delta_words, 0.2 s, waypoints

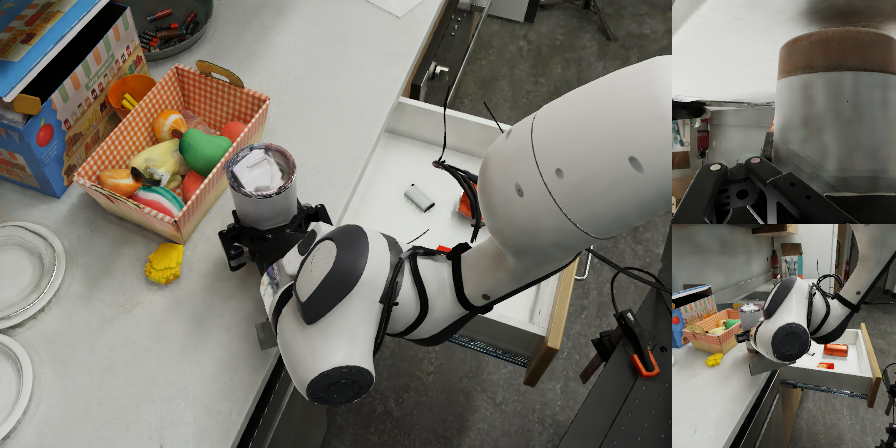R -98 762 545, -30 36 89, -95 -1 -32, 82. Camera 1041, 0 83 56, 100 0 0

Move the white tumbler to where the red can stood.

R down 10 away 1 tipaway 2 close 21
